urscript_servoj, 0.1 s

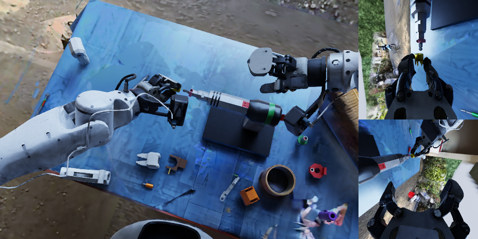R joints 22 -54 -34 -54 -94 5 -73, 542 -128 280, -1 90 -45, 0 45 90, 120. L joints 30 -48 -23 -100 87 -24 -24, 541 58 155, 63 -55 -55, -63 4 -78, 21. Camera 232 -15 857, 30 5 -95, 17 -98 0
servoj([0.3888, -0.9488, -0.5851, -0.9419, -1.6324, 0.0901, -1.2676]) # right
rq_move(1) # right
servoj([0.5173, -0.8400, -0.4074, -1.7460, 1.5152, -0.4204, -0.4262]) # left
rq_move(211) # left

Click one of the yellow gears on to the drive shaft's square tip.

rq_move(0) # right
servoj([0.5567, -0.8149, -0.3801, -1.7579, 1.6353, -0.3168, -0.3462]) # left
rq_move(255) # left
